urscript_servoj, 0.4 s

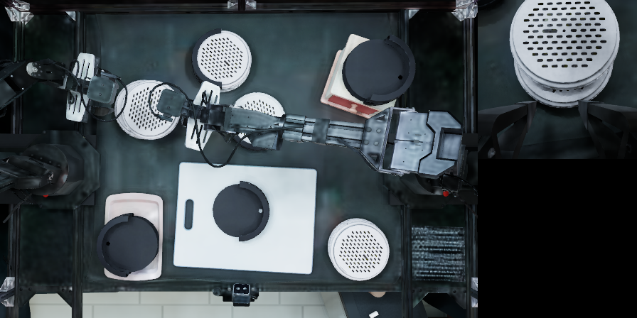R joints -11 33 -11 -8 30 12, 135 134 67, 17 56 -81, -96 29 0, 4. L joints 70 -18 56 -29 50 100, 180 320 63, -6 -40 -91, -98 21 -3, 49. Camera 2 -5 867, 3 1 -100, 0 -100 -1
servoj([-0.1957, 0.5772, -0.1846, -0.1411, 0.5255, 0.2098]) # right
rq_move(236) # right
servoj([1.2274, -0.3169, 0.9724, -0.5099, 0.8813, 1.7452]) # left
rq_move(50) # left

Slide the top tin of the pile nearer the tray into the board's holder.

servoj([-0.1972, 0.6061, -0.1770, -0.1397, 0.5115, 0.2090]) # right
rq_move(239) # right
servoj([1.2151, -0.2959, 0.9966, -0.5236, 0.8540, 1.7643]) # left
rq_move(48) # left
